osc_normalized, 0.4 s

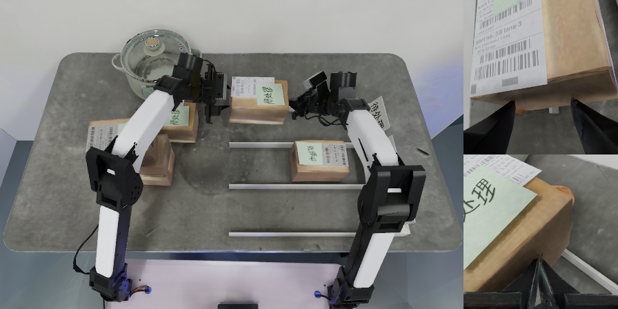R 531 -165 154, 48 66 -58, 69 -69 -22, 0. L 538 26 162, 38 -62 -69, -86 3 -50, 50. Camera -15 0 902, 44 1 -90, 3 -100 0

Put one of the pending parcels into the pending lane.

[0.014, -0.504, -0.269, 0.025, 0.000, 0.013, 1.00, -0.036, -0.501, -0.263, 0.001, -0.003, 0.037, -0.14]
